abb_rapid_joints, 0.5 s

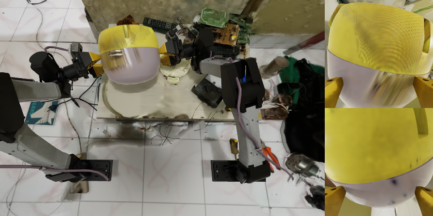R joints 17 153 102 61 -86 86, 466 6 118, -23 97 2, 24 7 -97, 94. L joints 14 118 50 55 78 -62, 422 247 137, 43 -90 -5, -23 -16 96, 94. Camera 91 -4 644, 27 0 -96, 0 -100 0
T_ROB_R: MoveAbsJ [16.8,152.7,101.7,61.4,-86.0,86.2], vmax, fine, tool0;
T_ROB_R: g_MoveTo 93.7;
T_ROB_L: MoveAbsJ [13.8,117.8,49.8,55.3,78.3,-61.6], vmax, fine, tool0;
T_ROB_L: g_MoveTo 94.0;

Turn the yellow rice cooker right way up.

T_ROB_R: MoveAbsJ [19.2,156.9,113.3,47.4,-86.7,93.3], vmax, fine, tool0;
T_ROB_R: g_MoveTo 94.0;
T_ROB_L: MoveAbsJ [10.1,118.5,51.8,52.7,72.7,-74.8], vmax, fine, tool0;
